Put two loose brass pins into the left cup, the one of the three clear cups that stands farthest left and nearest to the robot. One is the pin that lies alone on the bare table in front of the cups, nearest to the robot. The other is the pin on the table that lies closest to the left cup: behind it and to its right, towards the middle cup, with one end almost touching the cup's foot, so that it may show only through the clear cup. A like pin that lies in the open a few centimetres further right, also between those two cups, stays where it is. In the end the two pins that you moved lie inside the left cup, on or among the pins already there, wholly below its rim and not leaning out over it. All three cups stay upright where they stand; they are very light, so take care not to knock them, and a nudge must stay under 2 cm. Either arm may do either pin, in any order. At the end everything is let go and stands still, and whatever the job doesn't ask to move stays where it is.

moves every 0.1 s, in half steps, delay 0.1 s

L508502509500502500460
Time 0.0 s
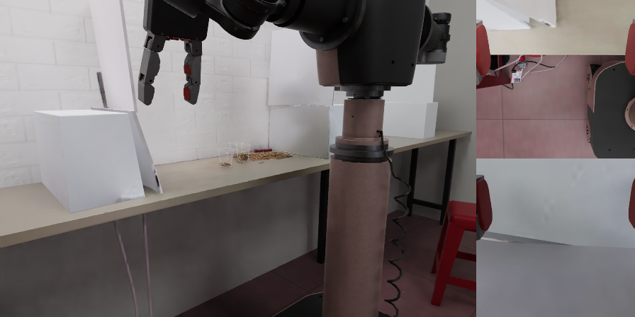C510 R597486616480595523561531427105e603439567 L457500456480596522578502562105e448427390

R503504500 L517508514500504500460
R503504500 L519508515500506500496
L512508510498504499488
L514508511498504499500
L517508514500506497506e493506521
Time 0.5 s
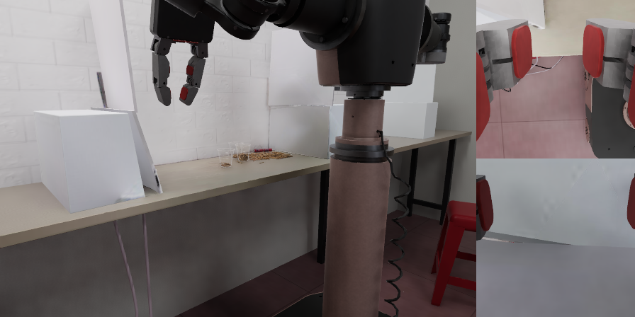C510 R597485615480595523561531427105e603439567 L461501461482596523581501558053e448426393

L519508515501508498500e492510522
L520510517500508500500
L517510517500506500508
L517508517498506499500
L517508514498506499500
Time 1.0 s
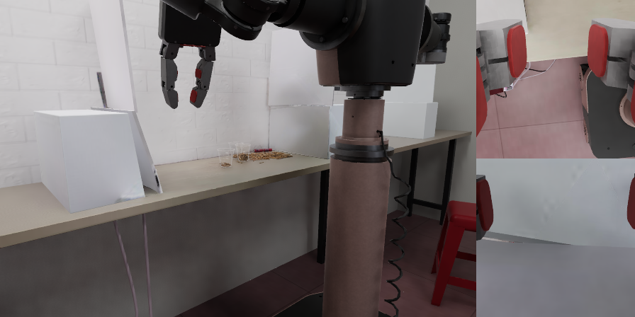C510 R597485615480595523561531427105e603439567 L466503466484595526585500552045e447426398

L517508514501508498507
L516508516501508498500e493512521
L517510514498506499500e493510528
L520510517498508499506
L517510517500508500500
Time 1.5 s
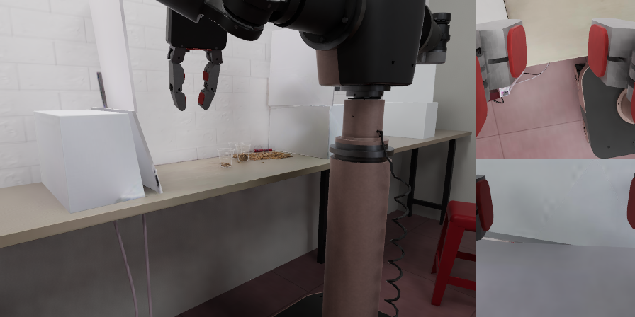C510 R597485615480595523561531427105e603439567 L471504471487595528589499546053e446427403

L517510517500506500500
L519510515500506500505
L512508510498506499500
L512508510500506497500e495514519
L517508514501506498500e494514523
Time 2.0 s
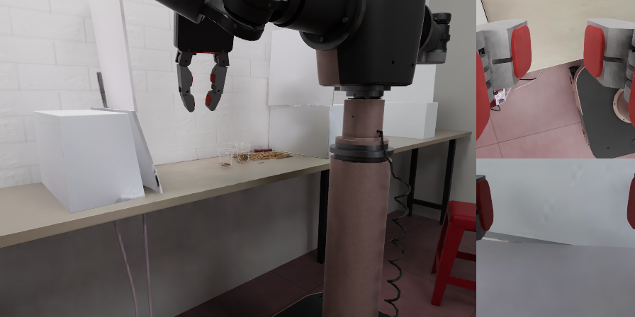C510 R597486615480595523561531427105e603439567 L475505476489595530591498540048e446426407

L520508517500506500500
L516510516500508500500
L516510516500508500500
L517510517498506499500
L517508517498506499500
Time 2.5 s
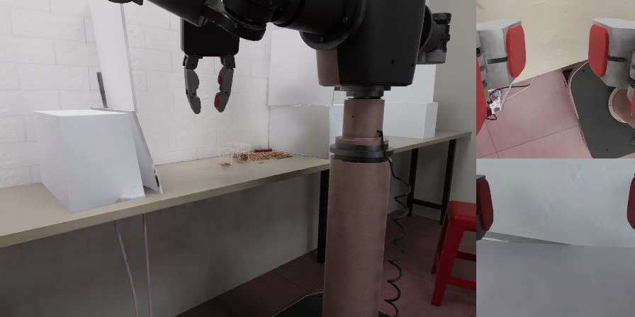C510 R597486615480595523561531427105e603439567 L480507482492594532594497533047e446428413

L512508510500506500500
L512508510500506500506e496518520
L516510516500506500500e497518526
L519510518500508497500
L516510516500508497508
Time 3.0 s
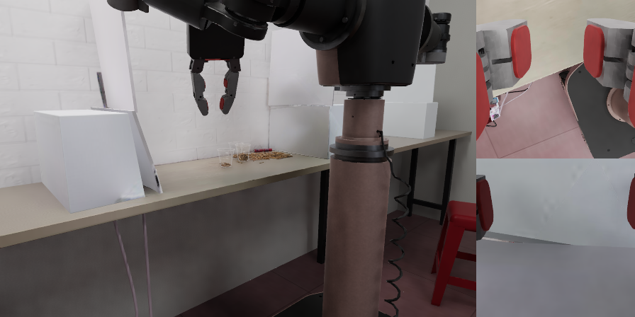C510 R597486615480595523561531427105e603439567 L484508487495594534596496527053e446430418

L516510516500506500500
L517510517500506500500
L517510517500508500509
L511510512e499516520
L511510512498504499500e499518520
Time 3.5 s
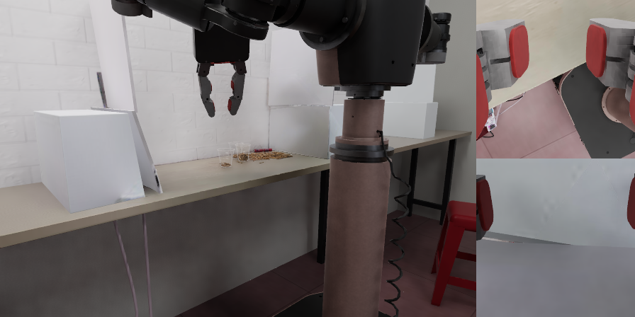C510 R597486615480595523561531427105e603439567 L488510492497594535598495521047e446431422

L516512516500508497508
L514512517500508500500
L514512517500506500500
L514512517500506500508
L513512516500508500500
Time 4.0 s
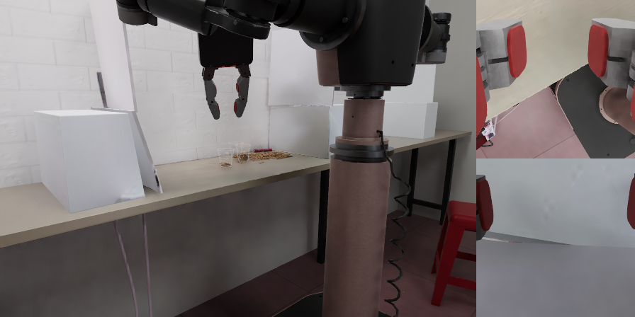C510 R597486615480595523561531427105e603439567 L493511498500593537599494514053e447434427

L513512516500508500500
L511510512498504499508e502518520
L510512513498506499500e502520520
L514514517500508500500
L513514516500506500507
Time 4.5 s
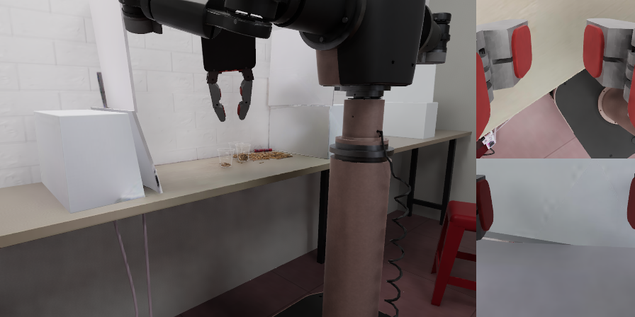C510 R597486615480595523561531427105e603439567 L496513503503593537600494508048e448437431

L513514516500506500500
L512514517500508500500
L512514517498508499507
L513514519498506499500
L510512513500504500500
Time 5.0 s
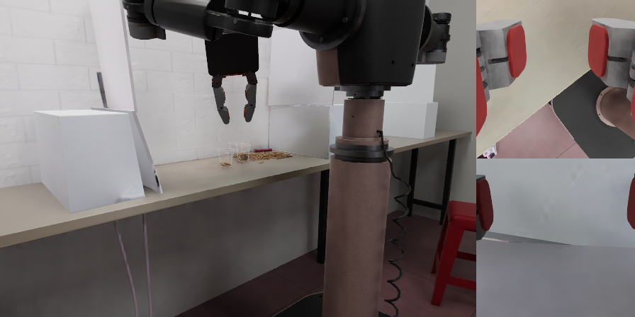C510 R597486615480595523561531427105e603439567 L500515509506592538600493500049e449440435

L508512512500506500505e503520513
L510514516500508500500e503522513
L512518517498506499500
L512516517498506499507
L512514517500508500500
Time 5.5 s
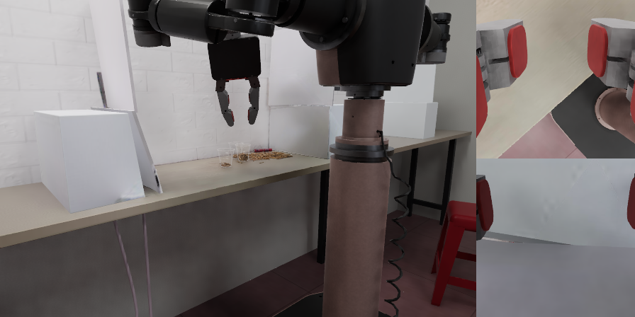C510 R597486615480595523561531427105e603439567 L504518515510592539599492493053e450443439

L510514519501508498500
L509516518501506498508
L507514511500504500500
L508514512497506500500
L509516518498506499507
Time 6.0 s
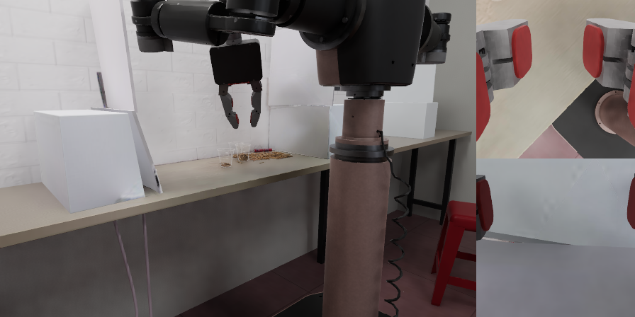C510 R597486615480595523561531427105e603439567 L506520520513591540599492487049e451446441

L510518519500506500500
L509518518500508500500
L509516518500508500507
L509516518500506500500
L509516518500506500500
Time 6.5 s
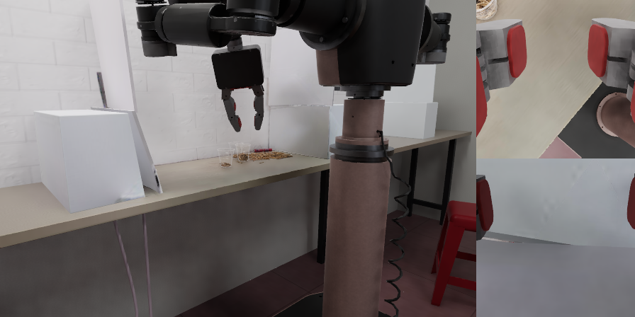C510 R597486615480595523561531427105e603439567 L510524526516590540598492480044e453448444

L507514514498506499506
L507516514498506499500
L509516518500506500500
L509518518500506500505
L509518518500506500500
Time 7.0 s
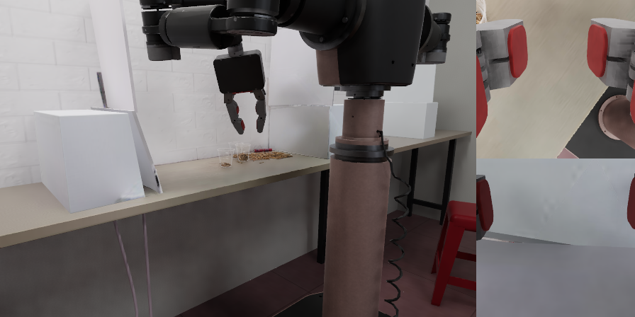C510 R597486615480595523561531427105e603439567 L512527532519590540596491473053e455450447

L509518518500508500500
L509518518500508500500
L509518518500506497505
L507514514498506499500
L505514512500506500505
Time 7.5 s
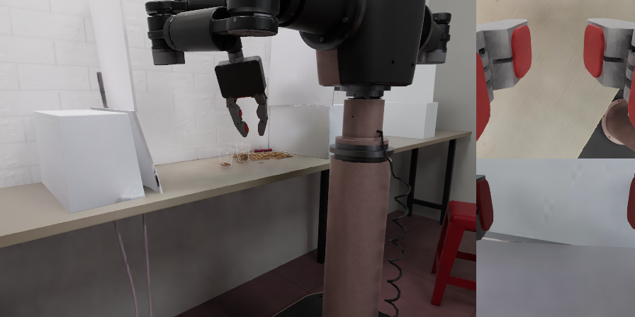C510 R597486615480595523561531427105e603439567 L514530538522589540594491467047e458452450

L509516518500506500505
L509518518498506499500
L509518518500506500500
L509518518500506500505
L510518519500508500500
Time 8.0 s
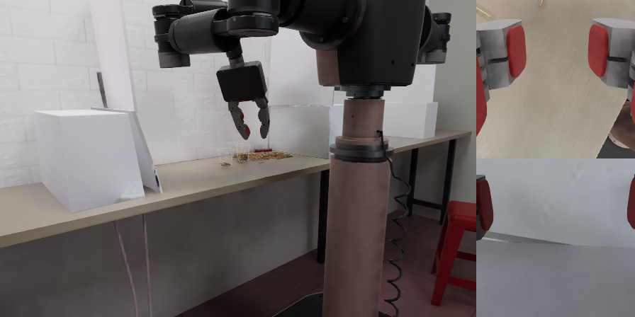C510 R597486615480595523561531427105e603439567 L517533543525589539592492461050e461454453

L510516519501508498500
L508514512498506499505
L507514514498504499500
L509516518500506500500
L509518518500506500507
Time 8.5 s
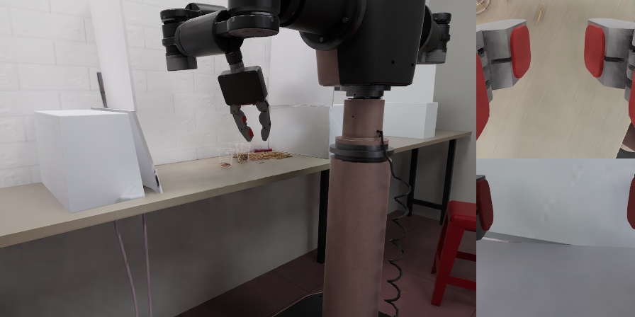C510 R597486615480595523561531427105e603439567 L519536550528588539589492454053e465455457

L510516519500506500500
L510516519500506500500
L510516519498506499507
L509518518498506499500
L508514512501504498500
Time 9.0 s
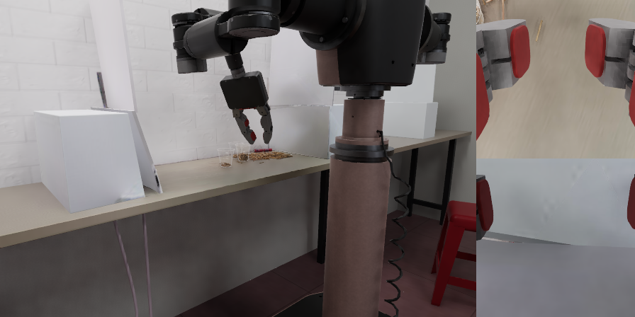C510 R597486615480595523561531427105e603439567 L522539556531587538586492449046e471457461

L508514512500502500508
L507516516
L510514516
L510512513498502499509
L505512512
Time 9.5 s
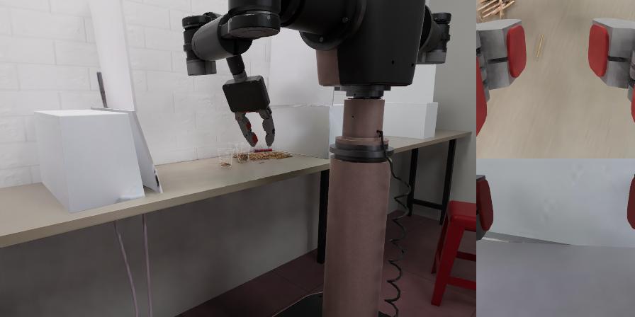C510 R597486615480595523561531427105e603439567 L524542560531587537585492447049e476458464

L507512511
L506510508500500500508
L504510508
L502510507
L503508505497500500509
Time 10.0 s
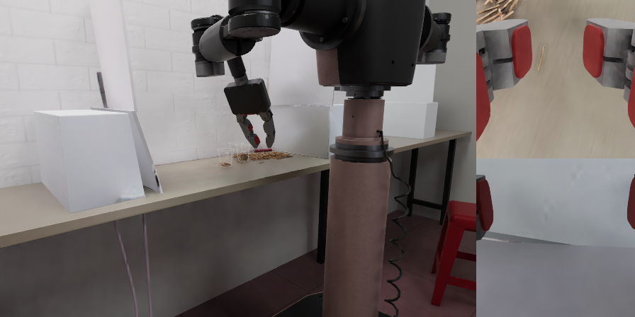C510 R597486615480595523561531427105e603439567 L525544563532587538585492447049e481458466

L505506504
L505506504
L502508504500500500508
L502506504
L503506503
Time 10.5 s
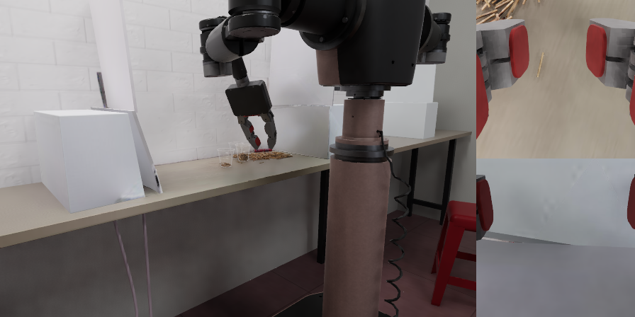C510 R597486615480595523561531427105e603439567 L527545565532587537584492447044e486458468

L502506501500500500509
L502506501
L499504502e515490504
L499504502497500500508e516488506
L499504502
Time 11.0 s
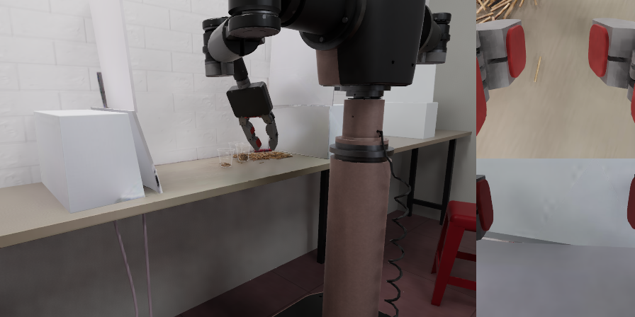C510 R597486615480595523561531427105e603439567 L527546566532587537584491447051e488458469

L504504501
L502504501500500500509
L499506502
L500506500
L502504501498500499508
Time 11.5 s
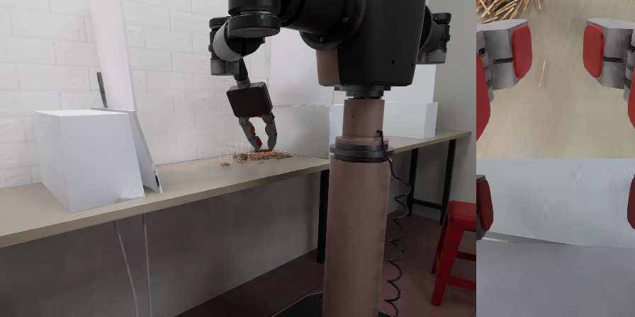C510 R597486615480595523561531427105e603439567 L528546567532587537584492447049e492457470

L502504501
L502504501e510496503
L500504500499498502508e500496500
Le491498498
Le487498497
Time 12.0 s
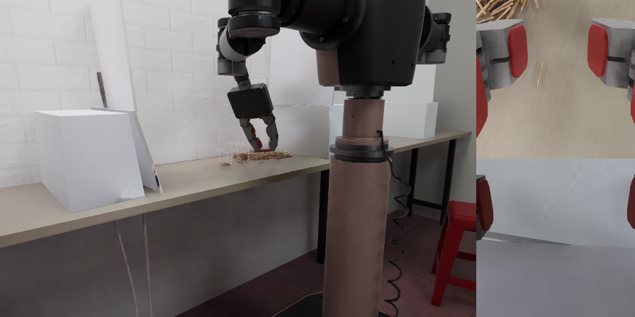C510 R597486615480595523561531427105e603439567 L528548567532587536584491447048e496457471

L500502497500500500508e487500497
Le487500497
hold
L497502497500500500509
hold
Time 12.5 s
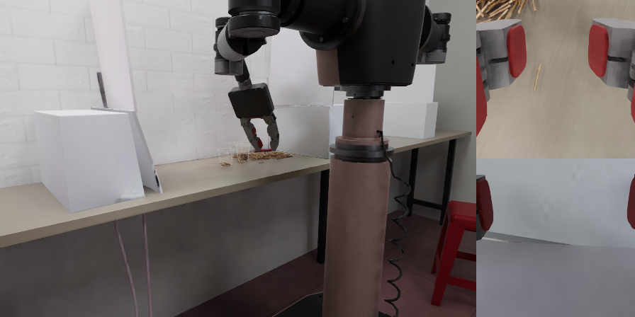C510 R597486615480595523561531427105e603439567 L529547568533587537584491447051e495457471

L497502497
L498502499498500499509e509500502
L500502497e509500502
hold
L500502497499500502509
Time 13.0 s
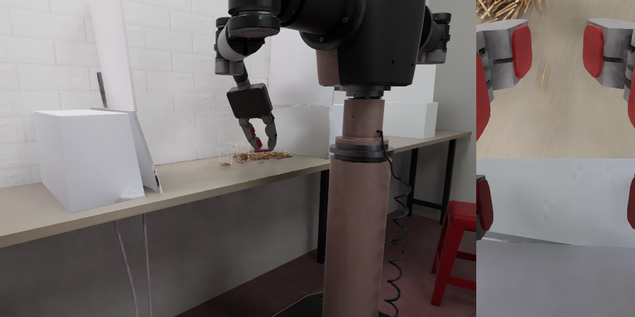C510 R597486615480595523561531427105e603439567 L528547568532587537584491447054e495457471

hold
hold
L498502499500500500508
hold
L498502496
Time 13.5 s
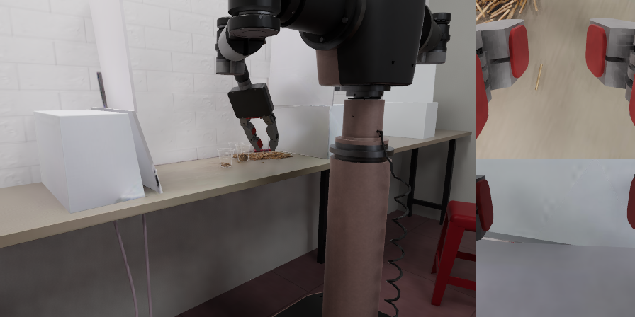C510 R597486615480595523561531427105e603439567 L529547568533587537584491446044e496457471

L498502496498498499510
hold
hold
L498502499500500500509
hold
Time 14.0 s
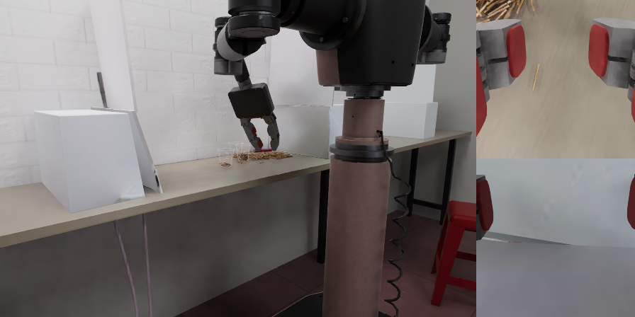C510 R597486615480595523561531427105e603439567 L529547567533587537584490447049e495457471

hold
L498500499499500502508
hold
hold
L501502498500500500508
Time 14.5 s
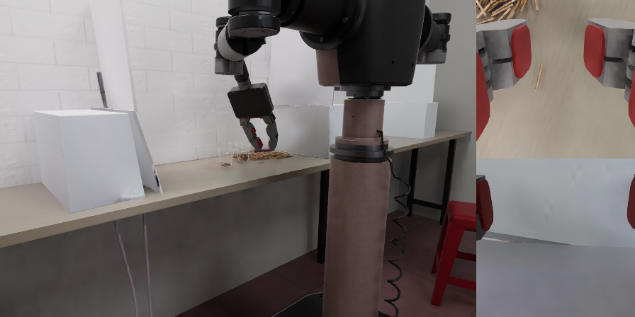C510 R597486615480595523561531427105e603439567 L529547568532587537584491447050e495457471

L501502498
L498500499
L497500500500500500508
hold
hold
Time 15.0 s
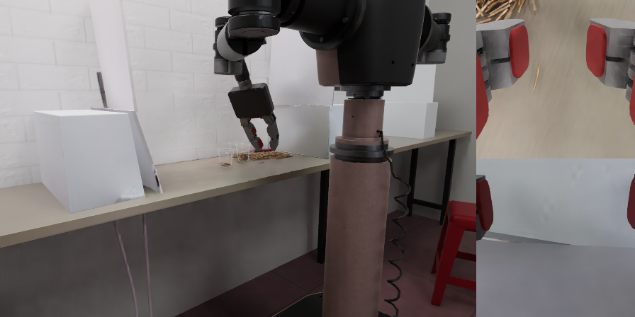C510 R597486615480595523561531427105e603439567 L529547567532587536584491447047e495457471

L498502499500500500509
hold
hold
L500500500498500499509
hold
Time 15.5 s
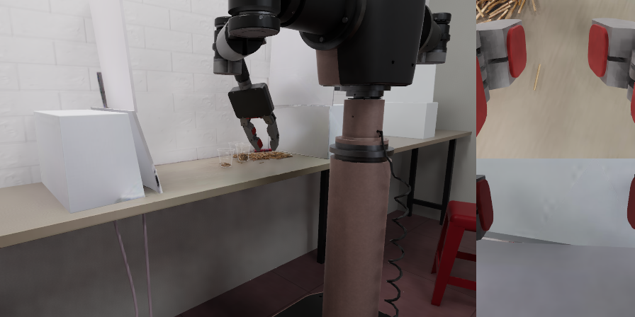C510 R597486615480595523561531427105e603439567 L528547568532587537584491447050e495457471

Le496500499
L501500498500500500508e487500497
Le481498498
Le484498497
L497500500500500500509
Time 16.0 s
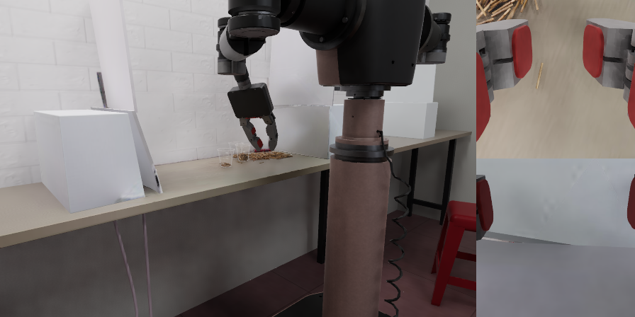C510 R597486615480595523561531427105e603439567 L528547567532587536584491447053e496457471

hold
hold
L501500498500500500509e488500498
Le488500498
hold
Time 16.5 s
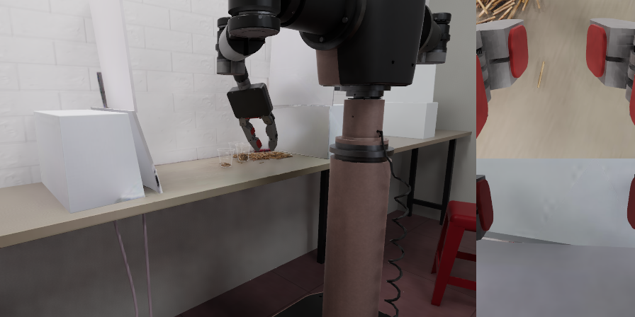C510 R597486615480595523561531427105e603439567 L528547567532587536584491447048e496457471

L499500502500500500508
hold
hold
L501500498500500500509e491500498
Le487500497
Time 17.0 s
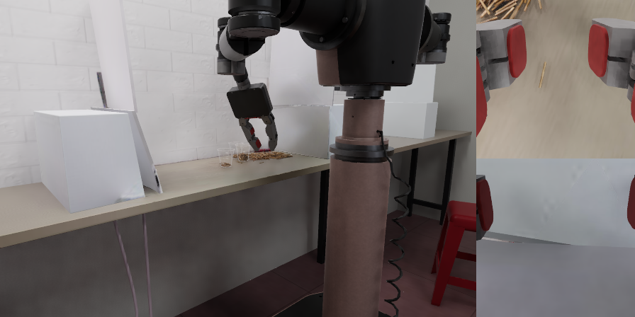C510 R597486615480595523561531427105e603439567 L528547568532587536584491447052e496457471

hold
L500500500500500500508
hold
hold
L498502499500500500508
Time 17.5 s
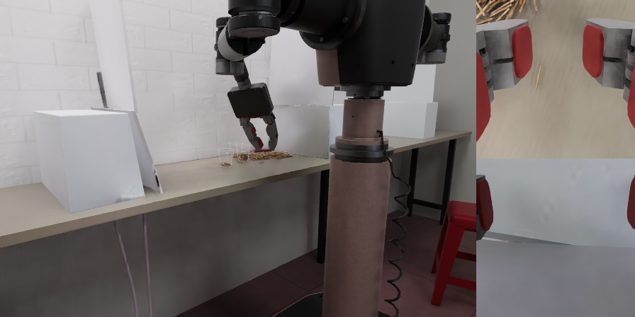C510 R597486615480595523561531427105e603439567 L529547567533587536584491447048e495457471

hold
hold
L500500500500500500507
hold
hold
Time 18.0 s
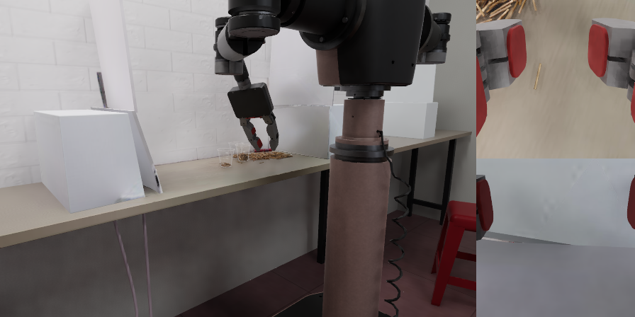C510 R597486615480595523561531427105e603439567 L529547567533587536584491447049e495457471

L500500500500500500507
hold
hold
L500500500500500500506
hold
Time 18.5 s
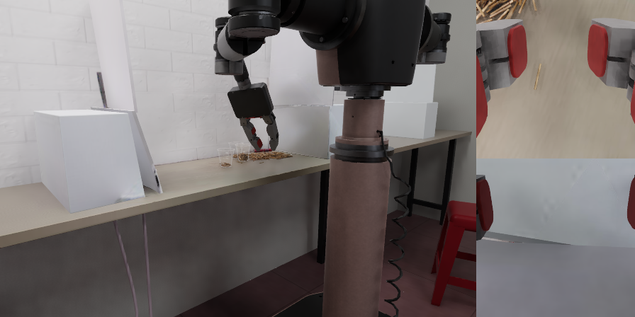C510 R597486615480595523561531427105e603439567 L529547567533587536584491447053e495457471

hold
L500500500500500500506
hold
hold
L500500500500500500505
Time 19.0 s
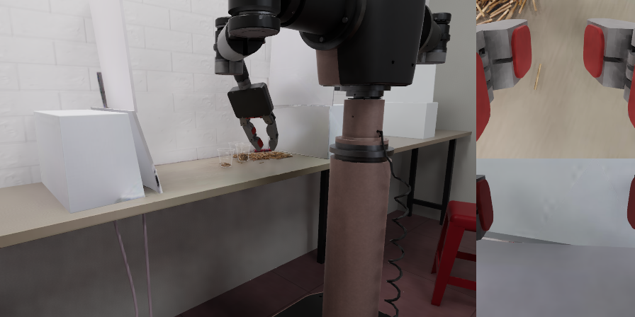C510 R597486615480595523561531427105e603439567 L529547567533587536584491447049e495457471

hold
hold
L500500500500500500505
hold
hold
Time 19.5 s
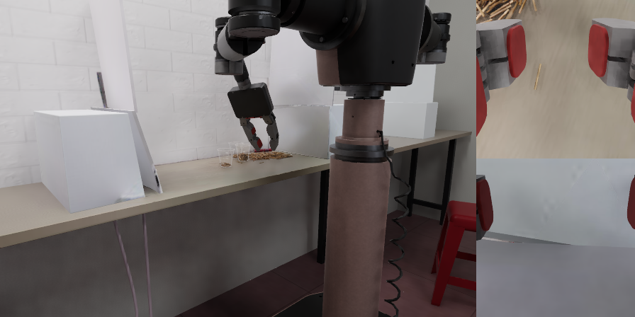C510 R597486615480595523561531427105e603439567 L529547567533587536584491447045e495457471

L500500500500500500505
L503512497500502500476
L502524494500502500472
L502520494e475510492
L501520493501502498500e475510492
